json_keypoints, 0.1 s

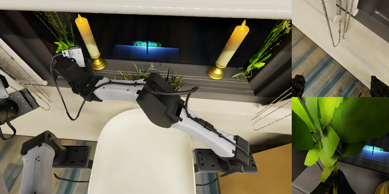R 375 294 156, 91 38 -15, 36 -92 -13, 7. L 132 404 184, 56 40 -72, 58 -82 0, 74. Camera -79 -23 573, 54 2 -84, 2 -100 -1
{"right": {"points": [265.5, 248.0, 173.9, 370.2, 306.1, 158.2, 380.0, 281.0, 154.6]}, "left": {"points": [64.2, 355.8, 270.5, 158.8, 365.5, 183.5, 104.3, 442.3, 183.6]}}

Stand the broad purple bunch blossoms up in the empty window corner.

{"right": {"points": [271.8, 245.4, 158.4, 376.5, 301.4, 138.5, 384.0, 283.0, 136.1]}, "left": {"points": [64.2, 355.9, 270.6, 158.8, 365.5, 183.5, 104.2, 442.3, 183.6]}}
